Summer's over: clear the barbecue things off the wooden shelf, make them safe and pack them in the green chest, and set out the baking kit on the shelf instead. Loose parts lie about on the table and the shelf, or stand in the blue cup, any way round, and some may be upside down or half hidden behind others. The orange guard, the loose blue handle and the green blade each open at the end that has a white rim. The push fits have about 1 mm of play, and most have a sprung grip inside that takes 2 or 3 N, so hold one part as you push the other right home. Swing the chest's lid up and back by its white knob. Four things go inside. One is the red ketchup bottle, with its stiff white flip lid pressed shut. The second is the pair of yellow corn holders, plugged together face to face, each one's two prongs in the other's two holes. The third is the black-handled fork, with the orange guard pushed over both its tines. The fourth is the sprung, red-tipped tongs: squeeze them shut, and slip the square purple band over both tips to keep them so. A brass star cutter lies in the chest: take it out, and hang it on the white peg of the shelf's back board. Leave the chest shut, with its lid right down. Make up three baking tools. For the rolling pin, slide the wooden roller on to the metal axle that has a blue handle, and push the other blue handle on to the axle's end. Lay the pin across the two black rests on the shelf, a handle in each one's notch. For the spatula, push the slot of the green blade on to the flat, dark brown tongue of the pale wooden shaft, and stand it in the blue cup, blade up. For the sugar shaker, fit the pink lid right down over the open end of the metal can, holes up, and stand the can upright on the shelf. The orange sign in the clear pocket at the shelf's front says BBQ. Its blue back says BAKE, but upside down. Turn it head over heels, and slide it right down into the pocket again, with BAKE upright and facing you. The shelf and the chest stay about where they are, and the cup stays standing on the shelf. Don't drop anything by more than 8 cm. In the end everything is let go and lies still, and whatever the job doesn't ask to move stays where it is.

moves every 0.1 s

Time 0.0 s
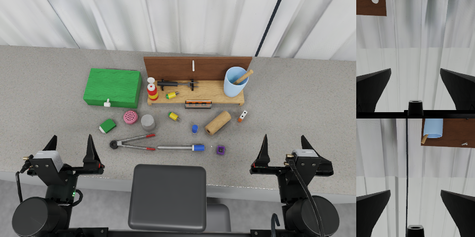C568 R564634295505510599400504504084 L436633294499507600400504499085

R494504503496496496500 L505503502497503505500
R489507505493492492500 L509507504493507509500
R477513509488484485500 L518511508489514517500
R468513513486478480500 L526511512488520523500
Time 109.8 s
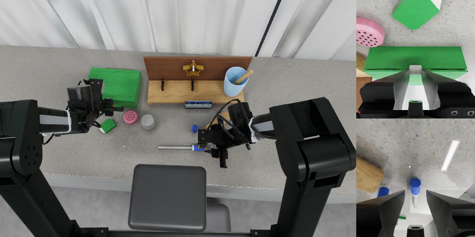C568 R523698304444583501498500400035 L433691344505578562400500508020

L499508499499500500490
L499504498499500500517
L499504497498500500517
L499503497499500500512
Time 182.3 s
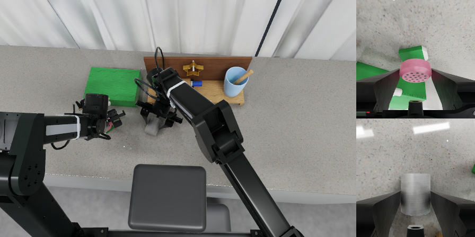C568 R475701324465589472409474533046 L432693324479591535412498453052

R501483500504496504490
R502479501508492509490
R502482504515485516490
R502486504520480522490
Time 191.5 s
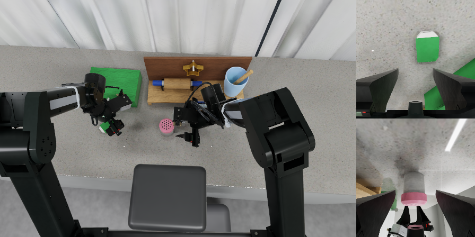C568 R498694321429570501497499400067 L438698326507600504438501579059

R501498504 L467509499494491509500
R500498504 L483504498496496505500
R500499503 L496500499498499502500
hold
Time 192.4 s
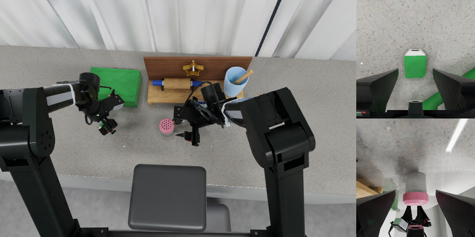C568 R498693322429571502496499400067 L431700326500600500434500575059

hold
hold
R497503500
R494506500
R488513500
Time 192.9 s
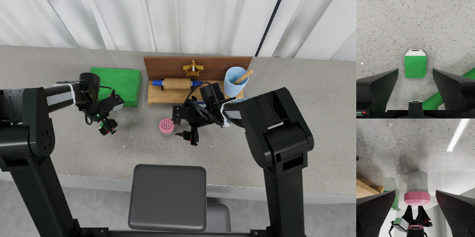C568 R496694323429570503496500400067 L431700326500600500434500575059

R483520499
R483520499
R484518500
R487515501
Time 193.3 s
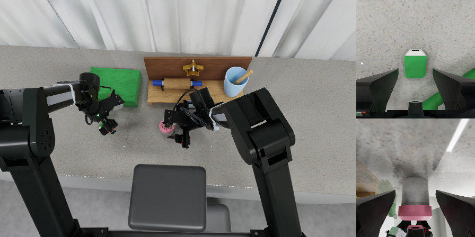C568 R490701322429570502497500400067 L431700326500600500434500575059

R490513501
R495509500
R498506500
R500505499500500499465
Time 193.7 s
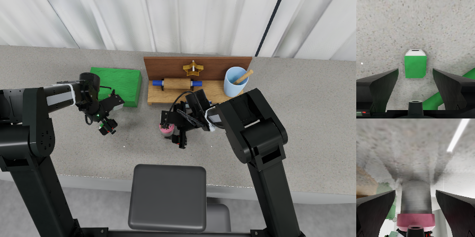C568 R487703322429570503496500400061 L431700326500600500434500575059

R500504499500500499465
R501504499499500500478
R501504499499500500488
R501503498499500500488
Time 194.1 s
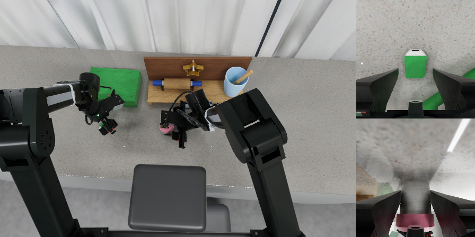C568 R487703323429570503496500400045 L431700326500600500434500575059

R501503498499500500488
R501503498
R501503498
R501502498
R501500499
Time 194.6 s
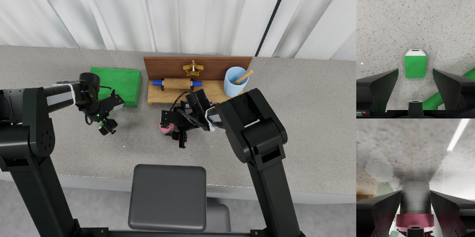C568 R487703323428570502497500400045 L431700326500600500434500575059

R504491501499502498490
R505482502499504497490
R514468510496516493490
R522456521495526491490
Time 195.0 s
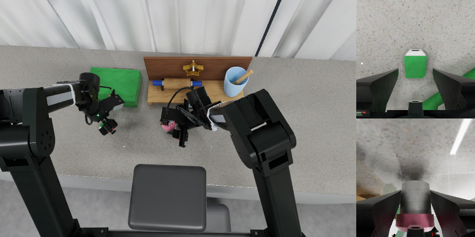C568 R491697324436576508484497401045 L431700326500600500434500575059

R534455533495540489490
R543460537495550489490
R548468538497557492490
R549471539500559495490
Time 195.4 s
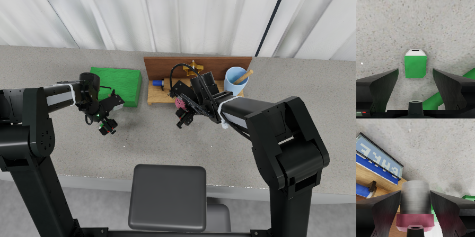C568 R506684338464585538429501429045 L431700326500600500434500575059

R549478541505560499490
R549482542510560502490
R545493544516557505490
R542504543520554507490
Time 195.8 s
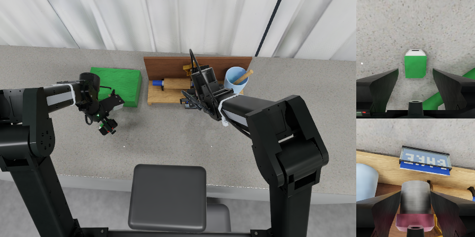C568 R523684351501580560400506494045 L431700326500600500434500575059

R532516532517540506490
R522520524515528505490
R509514517511514503490
R503507512507506502490
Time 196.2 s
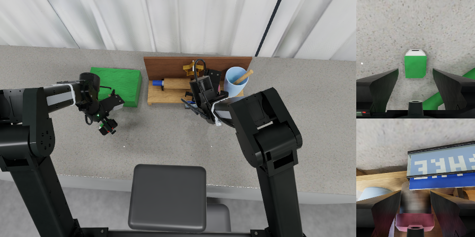C568 R530694357518573566403502525046 L431700326500600500434500575059

R501501508505502501490
R501502504
R501501502
hold
